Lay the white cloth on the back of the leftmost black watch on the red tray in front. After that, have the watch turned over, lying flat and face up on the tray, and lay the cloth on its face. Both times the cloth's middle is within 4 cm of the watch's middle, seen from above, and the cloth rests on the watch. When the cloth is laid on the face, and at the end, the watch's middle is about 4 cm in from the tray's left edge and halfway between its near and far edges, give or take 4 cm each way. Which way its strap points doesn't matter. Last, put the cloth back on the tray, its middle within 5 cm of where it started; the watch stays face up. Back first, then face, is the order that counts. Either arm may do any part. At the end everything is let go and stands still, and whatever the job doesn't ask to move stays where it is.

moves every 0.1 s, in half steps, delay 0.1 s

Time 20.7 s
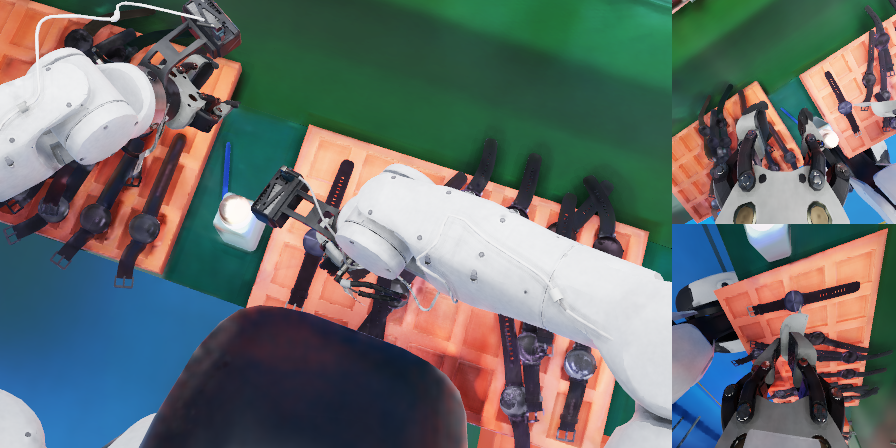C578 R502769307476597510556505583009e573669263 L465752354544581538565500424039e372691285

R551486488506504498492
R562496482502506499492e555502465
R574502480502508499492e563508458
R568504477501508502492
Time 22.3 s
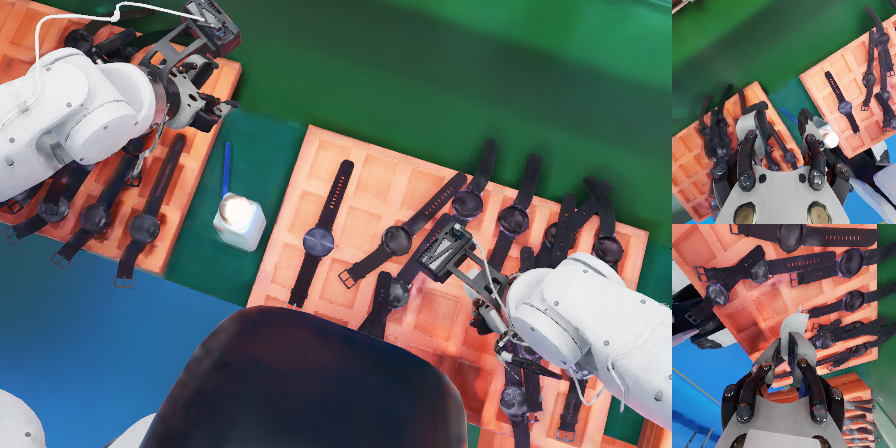C578 R549772290480596518569501573009e606669230 L466752354544581539566500425039e373692286

R500526472e513526480 L569510473
R486534469 L566510472
R473538470 L568512471499504498500
R470540467 L564512471
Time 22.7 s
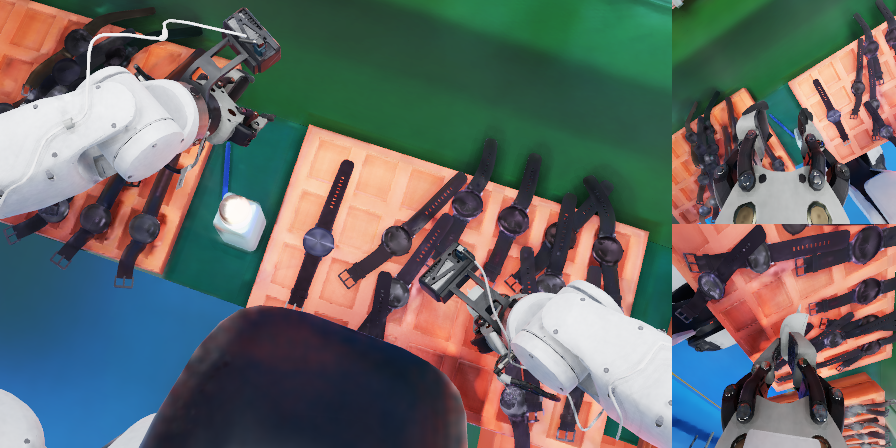C578 R549778285480596519570500572009e608674227 L478755350544581538566500424039e379697291

R467542466 L557518471500498500505
R464546463 L556526467501492502505
R469540465 L549526466498494501500e539540511
R470536467 L543532462496486501500e539544506
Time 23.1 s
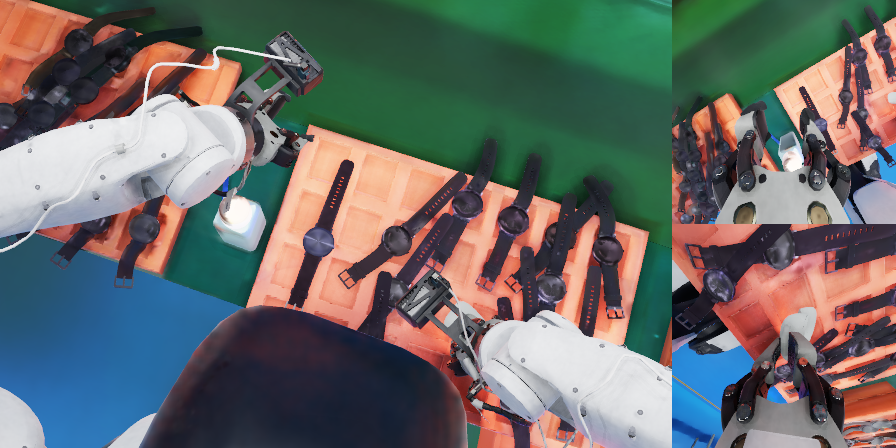C578 R542787278480596519570500572009e606678231 L489759345543581540568501427043e387703295

R468536468 L540540460496476501500
R470532469e495534510 L537536458496482500500
R473524470e496532506 L531540460498482501500
R469518471 L531548460498476501500
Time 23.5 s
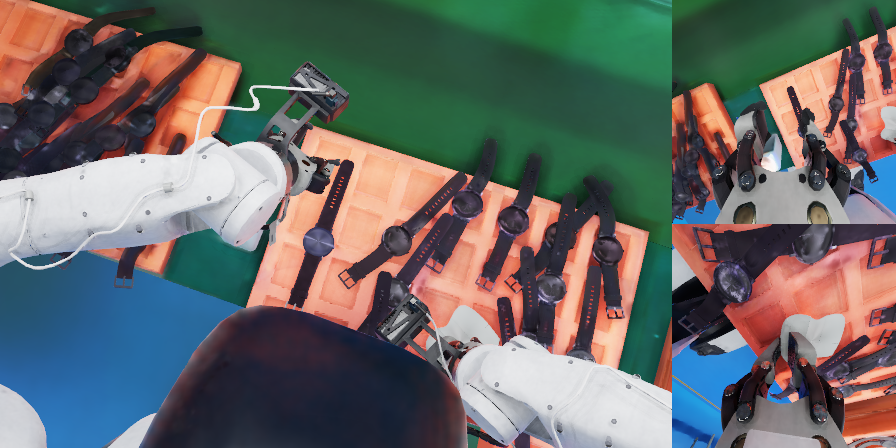C578 R537793272480596519570500572009e605684234 L496765338536582545578500438043e396711296

R471514475 L529546459496482501500
R484506487501500502524 L517552467493482505500e540552482
R496498500501500502524 L511562472491478506500e544586448
R501496502500500500518 L508558471490480502500
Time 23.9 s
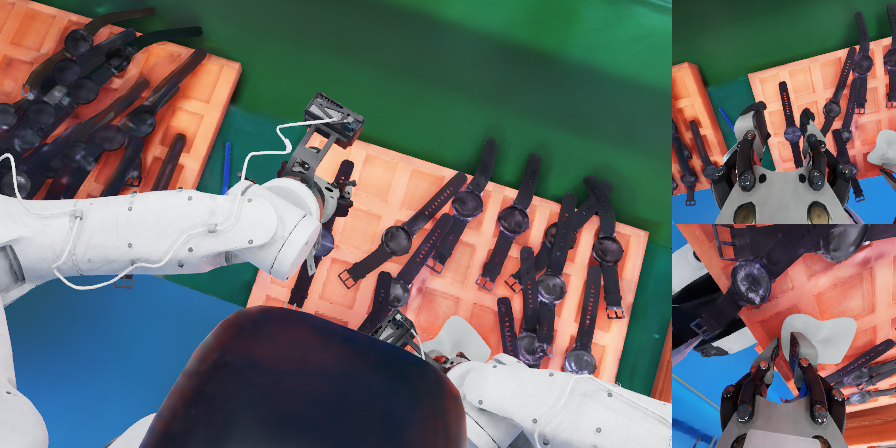C578 R532796268480596518570501572021e604687236 L501775332527583548587501450043e405719294

R501492504 L499556475487482501500
R502486506 L493550488491484504500
R501486508 L493546488493486503500
R500488506 L496538489493490503500
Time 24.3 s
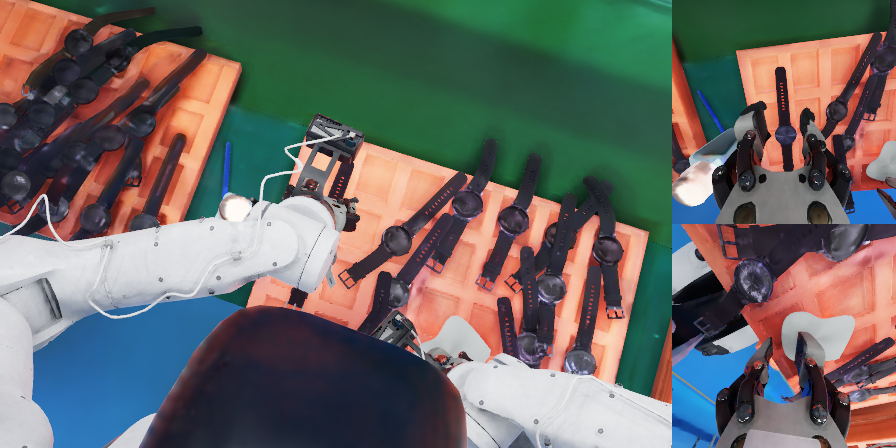C578 R532794267480596518570501572031e604686235 L501785329520587546592500461043e411732285

R502490506 L494530491494492502500
R502492506 L497520497496494501500e512524471
R502488506 L499512496e510522470
R500484506 L499504496
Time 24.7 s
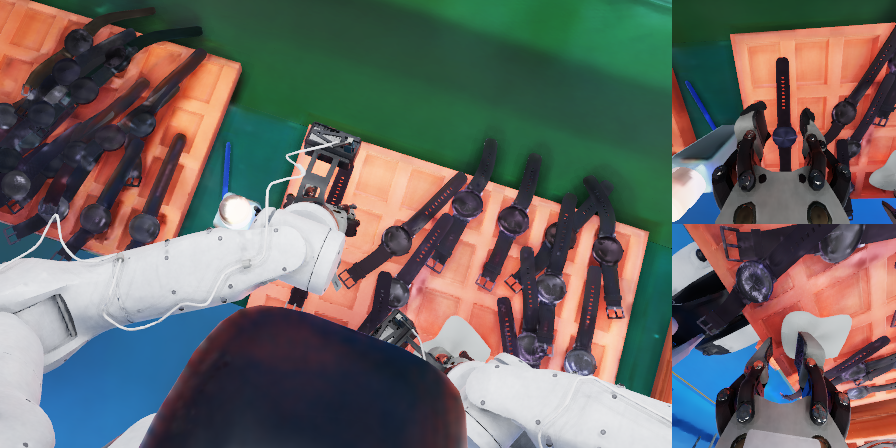C578 R532793267480596518569501572031e605686235 L500790327516588544594500465043e413736280

R500482506
R500482506
R502482506 Le509518473
R503484507 Le510522466
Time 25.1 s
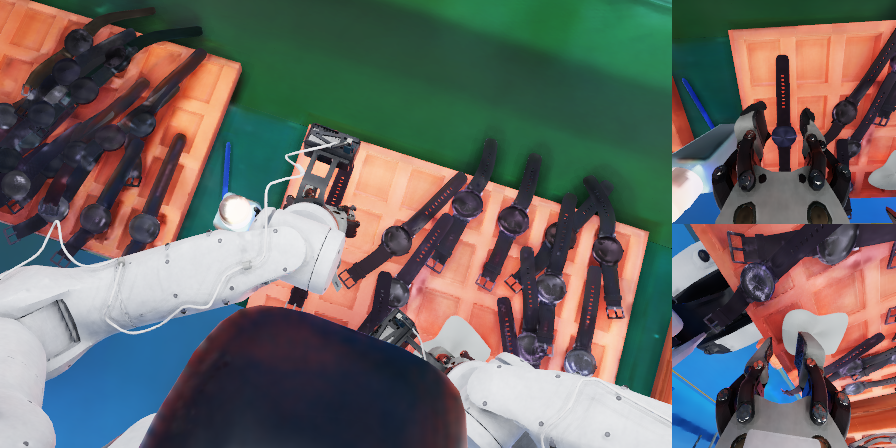C578 R532790267480596518570501572031e605684234 L500790327516588544594500465043e414737278

R502490506 L502504495
R500494506
R500496506 L498498505
R502498506
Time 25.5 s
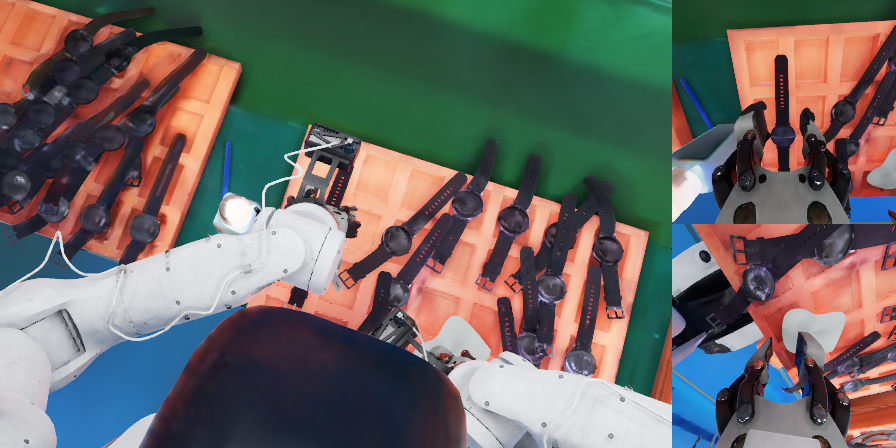C578 R532789267480596518570501572031e605683233 L500790327516589543594500465043e415739275

R502498506
R502498506
R501498504
hold
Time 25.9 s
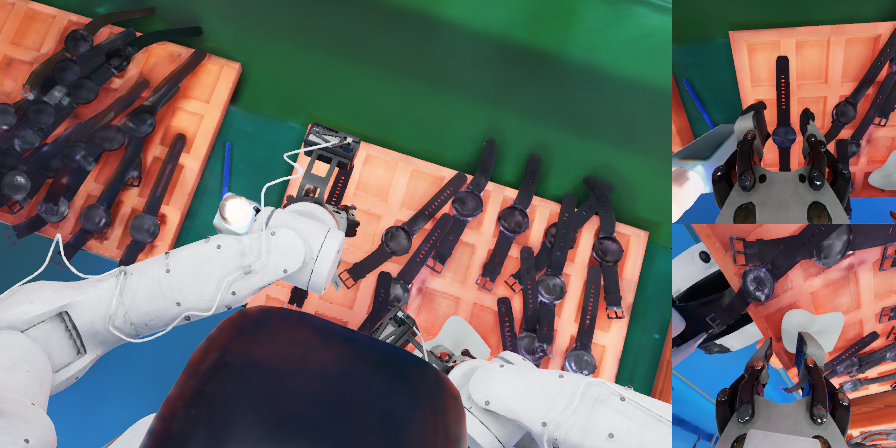C578 R532789268480596518570501572031e605683233 L500790327516589544594500465043e415740274

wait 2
L500506500
L500512500498498501500
L500512500
L501510502498500501500e514514475
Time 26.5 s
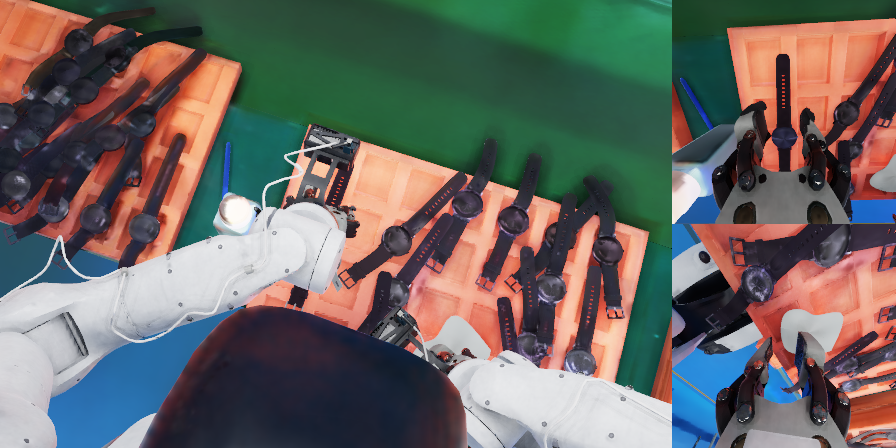C578 R533789268480596518570501572031e605683233 L500792327516589543594500466043e416740274

L501512502496500501500e516518470
L500514496
L498512501
L499512503498500501500
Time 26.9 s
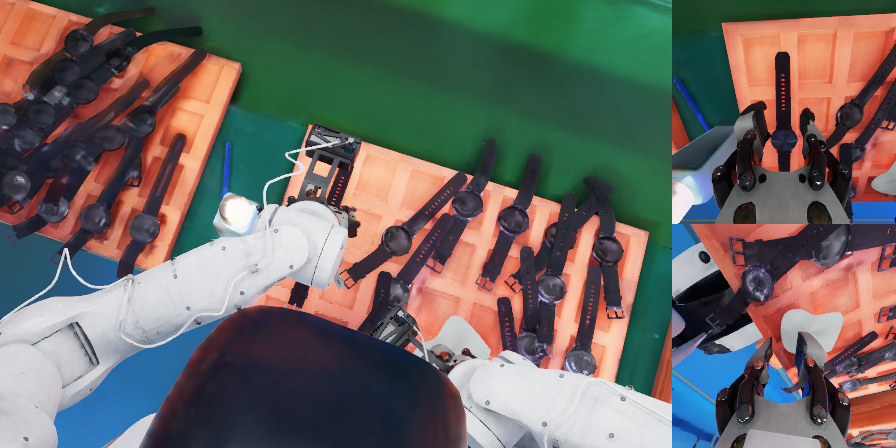C578 R533789268480596518570501572031e605683233 L500794327515590541594500466043e418743270

L500512500e512510482
L501510502e515510477
L501512497496498500500
L498510501
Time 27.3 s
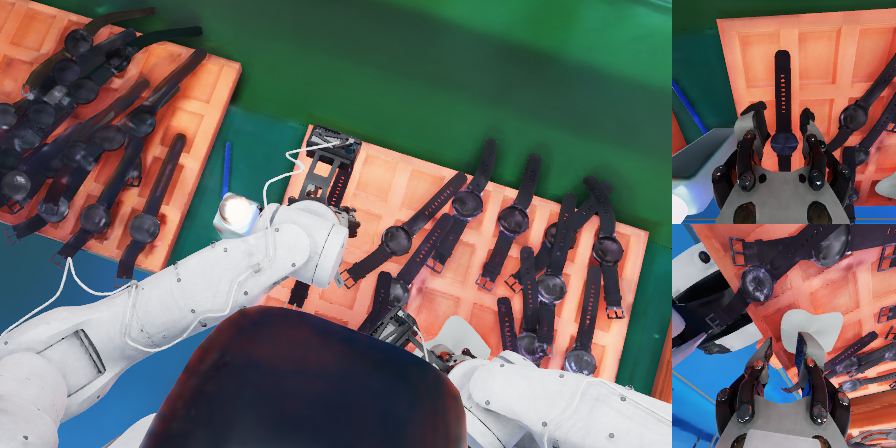C578 R533789268480596518570501572031e605683233 L500796327515590540594500466043e420744267

L500506500
L501506502
L502506499e510508481
L500504500500500500480e510508481
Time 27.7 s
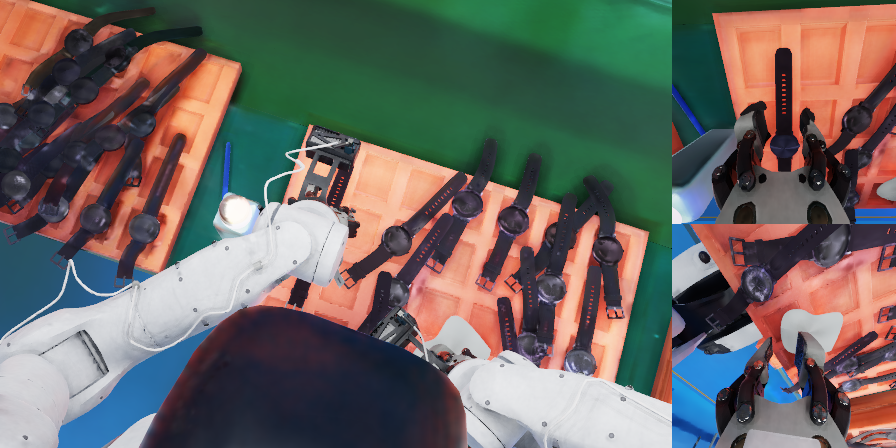C578 R533789268480596518570501572031e605683233 L500798328514591540594500466043e421744267

L501504497499500498480
L497502499500500500487
L496502500
L494502500
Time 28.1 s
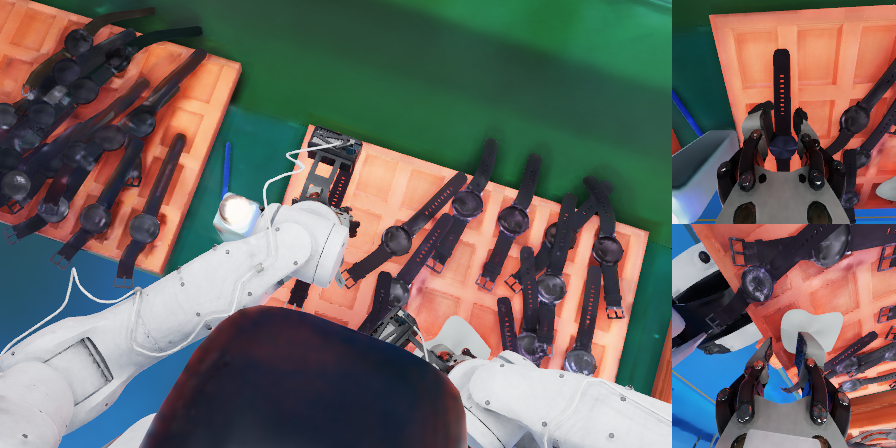C578 R533789268480596518570501572031e605683233 L501798327515590540594499466025e422745264

L496502501
L500500500
hold
L502498499
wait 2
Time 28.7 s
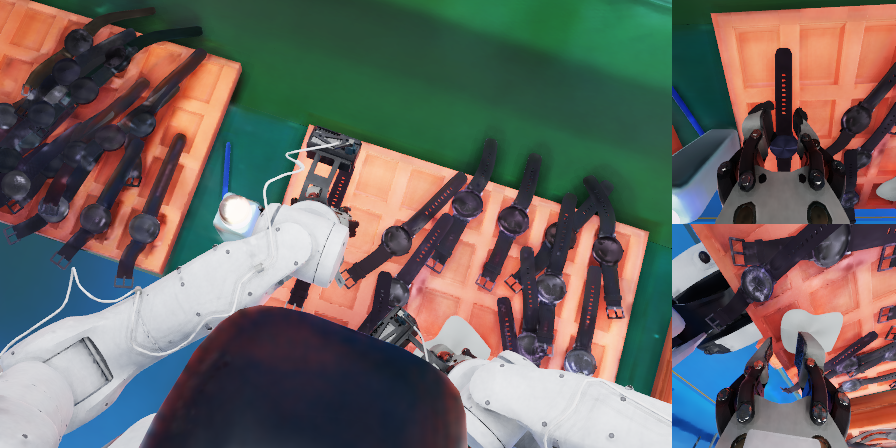C578 R533789268480596518570501572031e605683233 L500798327514591540594500466025e422745265

L503498501500500500475
L503498501500500500475
L502500499499500498481
L502500499501502497481
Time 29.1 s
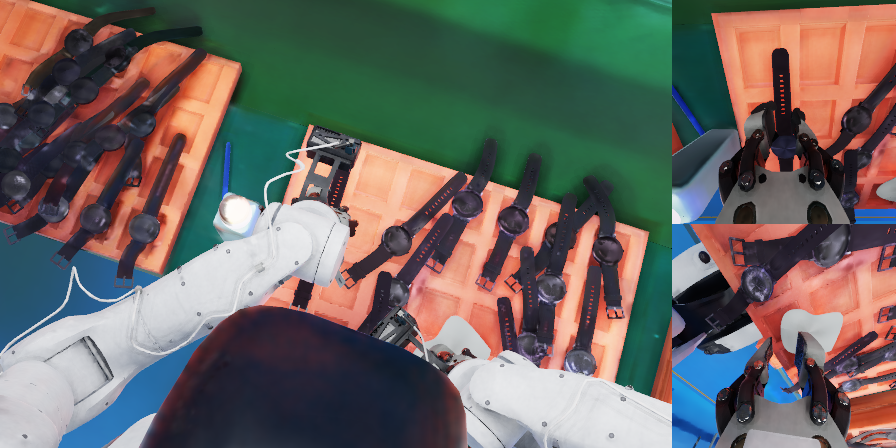C578 R533789268480596518570501572031e605683233 L500798327514591540594500466019e422745265

L502498499502502499481
hold
hold
hold
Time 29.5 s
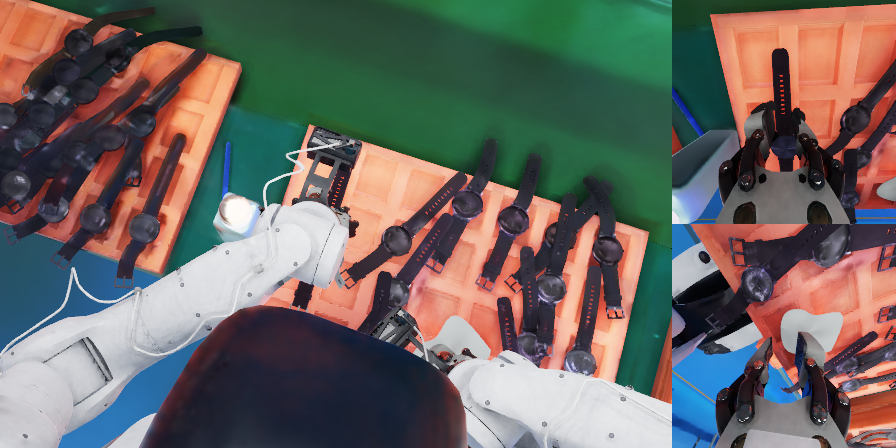C578 R533789268480596518570501572031e606683232 L500798327515590540594500466019e422745265

hold
R503480514499516520500 L507470502497500493490
R507462528498530539500 L512442502495500487490
R515452539499538546500 L518426512496498478490
R515452539499538546500 L525428514494498474490
R515452537498538544505 L529434519488498464490
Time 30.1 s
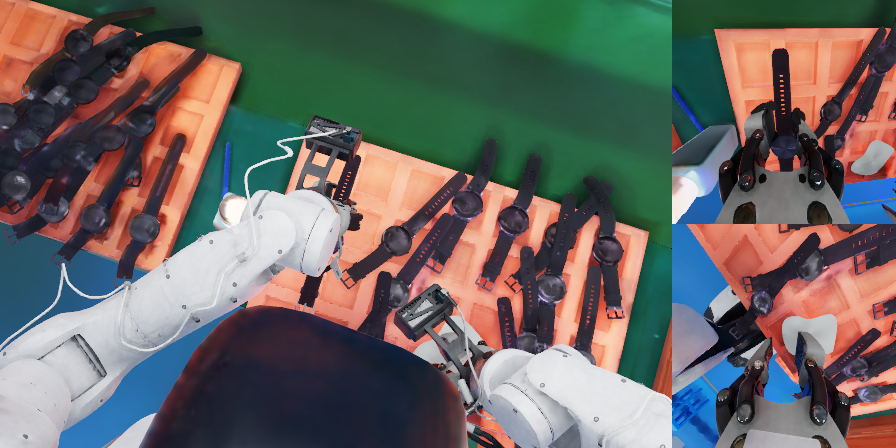C578 R533781273458588523579523557031e611684217 L504787327525590536593488466019e421745265

R517454536498538544505 L536440520484500453490
R516454535499536546505e505518431 L534444525484496448490
R515456533499536546500 L533446524484496448490
R514458531497538546500 L535446523482496449490
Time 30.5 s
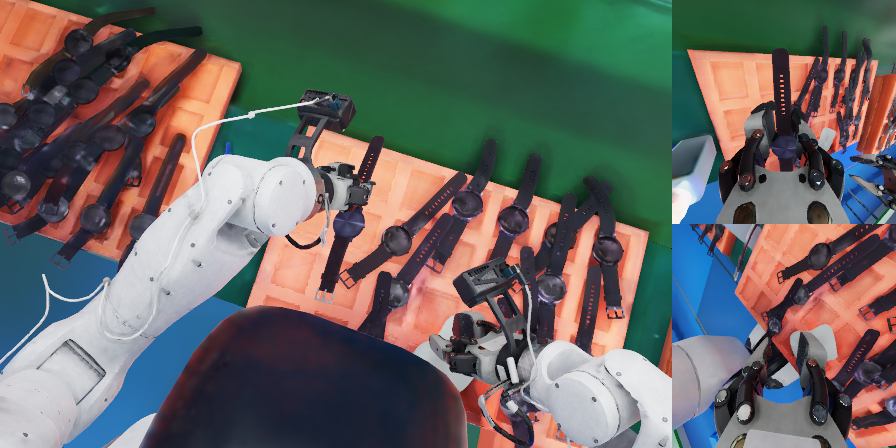C578 R535770280439571535579550536037e613686203 L512775330554580525583454469019e423746263

R512458532496536545500 L533450524480496450490
R514458531496536545500 L534450525482496449490e522502491
R512456532497534546500 L534452525482496449490e524502495
R514458531497534546506 L533452524480496450490
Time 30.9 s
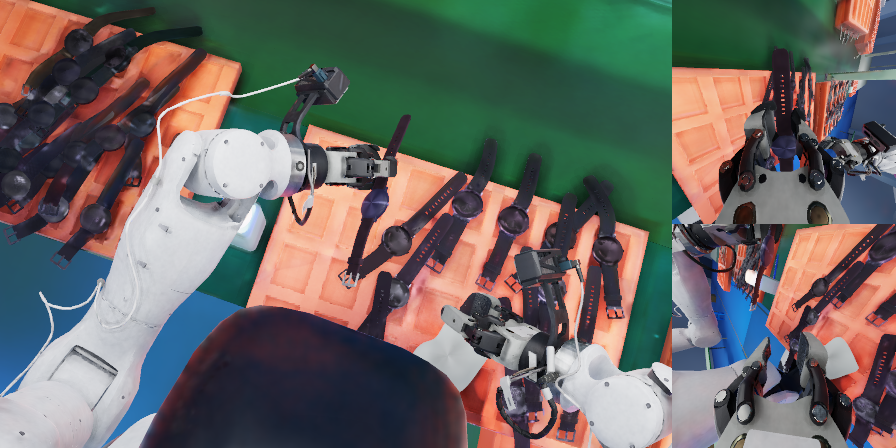C578 R537760288430549552564575516037e613688195 L520763333581557516559422478019e428747260

R514458531496536545506 L536450525480496450490
R509462529496536545505 L536448527482498449490
R504464526497534546500 L536448527480498450490
R494468528497530546500 L536448525480498450490
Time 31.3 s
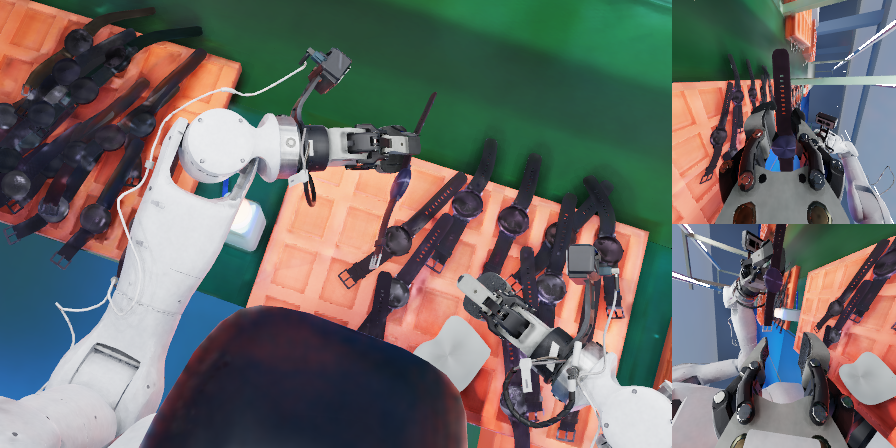C578 R540750295433526570537593501043e613689194 L528752337596525511526404490019e436746259

R485472532496528545500 L537448524480498450490
R443480552502514542500e496544577 L521474515488498470490
R408488573510502541500e484566618 L507496508494498491490
R432500546506496526500 L500500504e489502504
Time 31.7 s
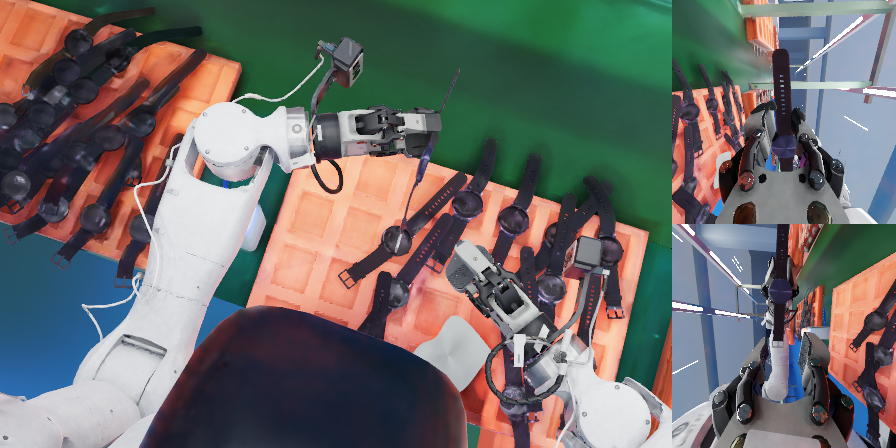C578 R534744305441504580506600499044e612693202 L533744340599500510500400500019e443745260

R472510511498498507500 Le487502505
R500504500 L500504500
hold
hold
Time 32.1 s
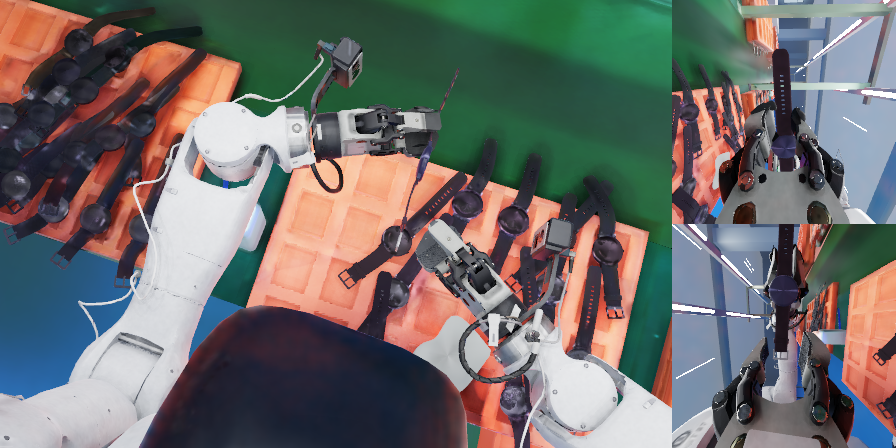C578 R528744309440499580499600500044e611699211 L533744341599500510499400501019e442745261

hold
hold
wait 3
R490498513
R482496524496498501500
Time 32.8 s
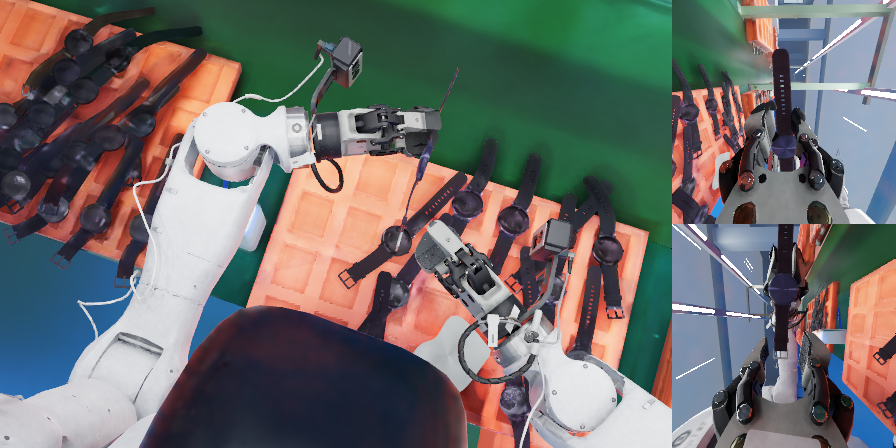C578 R528744309440499580499600500044e611699211 L533744341599499511499400501019e442745261

R484496519
R488492518
R487494520497500499500
R487492520
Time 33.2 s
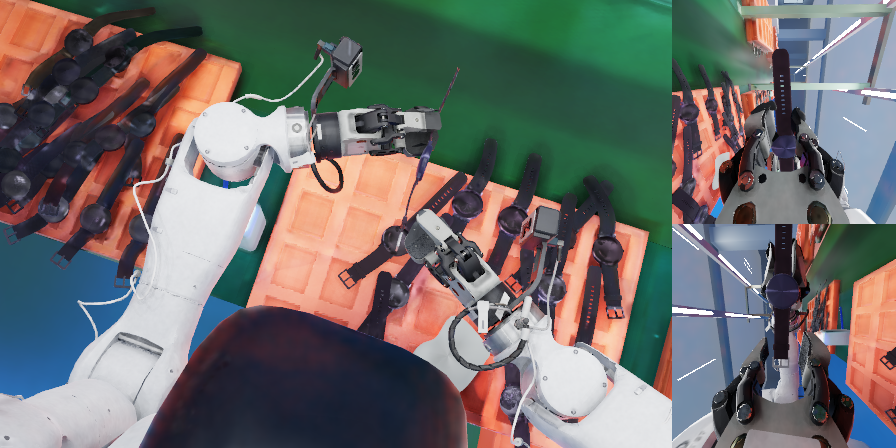C578 R525744313439501579499600498044e610699215 L533744341599499511499400501019e442745261

R490492517
R493496516
R493498516
R493498516
